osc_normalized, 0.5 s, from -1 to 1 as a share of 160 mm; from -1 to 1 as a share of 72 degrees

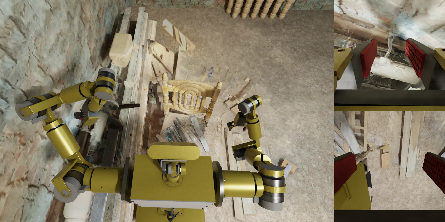R 409 -436 288, -1 -2 -100, -2 -100 2, 83. L 269 454 615, 6 57 -82, 95 23 23, 41. Camera -151 12 1445, 52 2 -86, 3 -100 -1

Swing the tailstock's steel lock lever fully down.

[0.000, 0.000, 0.000, 0.000, 0.000, 0.000, -1.00, 0.010, 0.142, -0.238, -0.002, -0.011, 0.007, 0.03]
